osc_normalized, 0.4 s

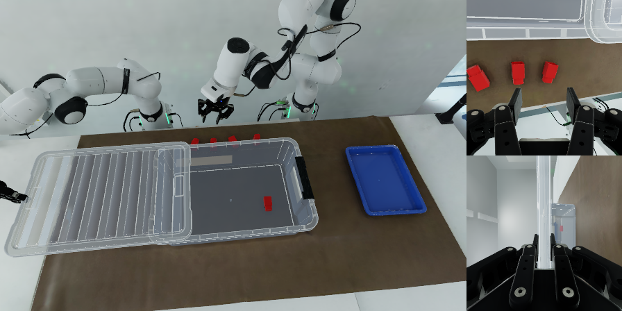R 551 -768 183, 34 94 0, -1 0 -100, 18. L 297 -94 236, 3 -32 -95, 0 -95 32, 54. Camera 978 -64 1036, -53 5 -84, 9 100 0

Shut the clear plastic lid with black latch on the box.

[0.000, 0.000, 0.000, 0.000, 0.000, 0.000, 0.99, 0.596, -0.064, 0.025, -0.501, 0.004, 0.006, -0.25]
